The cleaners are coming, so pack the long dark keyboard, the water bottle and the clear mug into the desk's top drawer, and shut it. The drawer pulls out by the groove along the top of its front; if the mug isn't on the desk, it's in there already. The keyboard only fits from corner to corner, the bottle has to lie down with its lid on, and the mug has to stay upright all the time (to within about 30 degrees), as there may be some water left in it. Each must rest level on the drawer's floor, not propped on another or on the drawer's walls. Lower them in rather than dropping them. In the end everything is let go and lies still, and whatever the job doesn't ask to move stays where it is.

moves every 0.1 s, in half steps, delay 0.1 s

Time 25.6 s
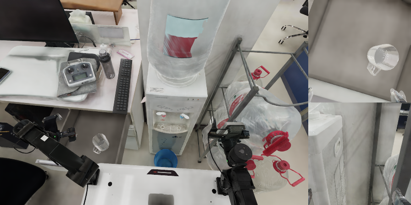C556 R580667342505506600600500495088 L398685327503591541598489516083

L535472528505538514500
L525480521502528510500
L512490509500514506500
L504496504
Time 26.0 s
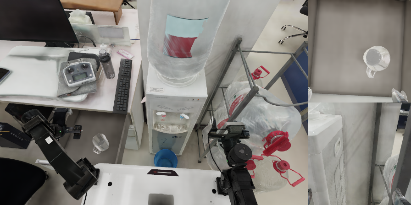C556 R580667342505506600600500495088 L404681332505590543600498492085

hold
hold
hold
L512518499502494500500
L522536497504488500500
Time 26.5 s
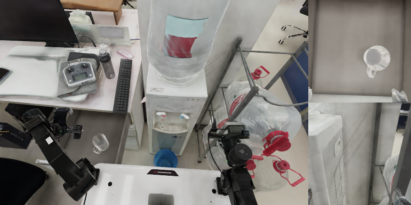C556 R580667342505506600600500495088 L404681332505590542600499491085

L532564496504478500500
L538580498506472500500
L542590498508466500500
L540594500510462501500
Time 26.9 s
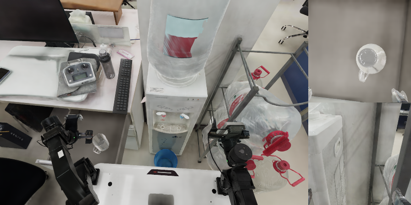C556 R580667342505506600600500495088 L413695330500590544600499501085

L534582502510462501500
L526568505510464501500
L514546507508472500500
L508530508508478500500
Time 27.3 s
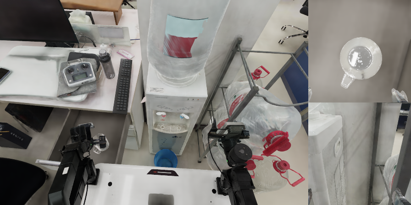C556 R580667342505506600600500495088 L421711329492589546598500518085

L500510508506486502500
L496502504504492502500
L494500504
L496500502
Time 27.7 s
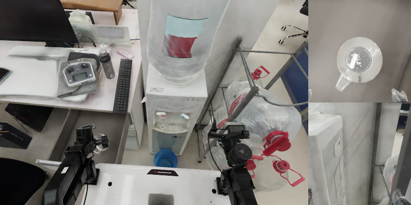C556 R580667342505506600600500495088 L422714329489588547597500524085

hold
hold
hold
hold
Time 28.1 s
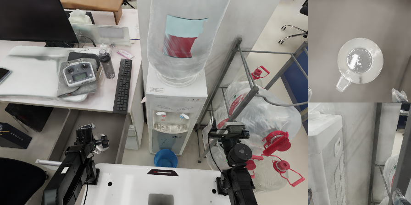C556 R580667342505506600600500495088 L421714330488587547597500525085

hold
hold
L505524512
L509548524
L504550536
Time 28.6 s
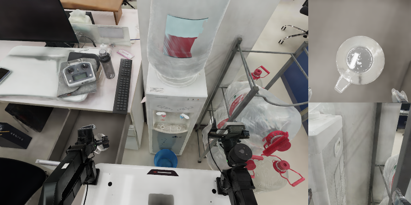C556 R580667342505506600600500495088 L422718329488589545597501525085

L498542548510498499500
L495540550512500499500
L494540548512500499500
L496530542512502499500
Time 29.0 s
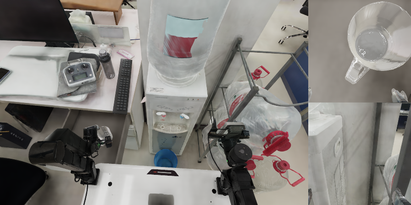C556 R580667342505506600600500495088 L422729334488589543597501526085

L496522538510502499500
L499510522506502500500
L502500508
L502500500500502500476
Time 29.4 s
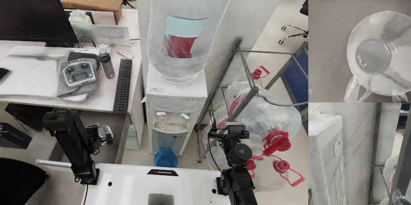C556 R580667342505506600600500495088 L421732340488587547597500526085

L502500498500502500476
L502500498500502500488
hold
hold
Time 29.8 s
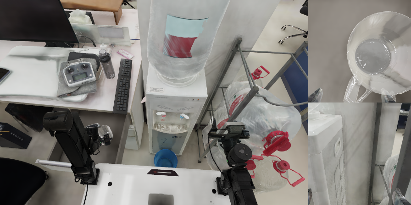C556 R580667342505506600600500495088 L421732340488587547597500526062

hold
L506500500498514500508
L508498500498526500508
L512498499498534500514
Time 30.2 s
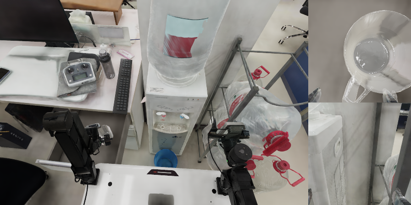C556 R580667342505506600600500495088 L421732340490587548598500521067

L514498497496538500510
L514498499498536498512
L514498501498534498508
L515502521506524500505
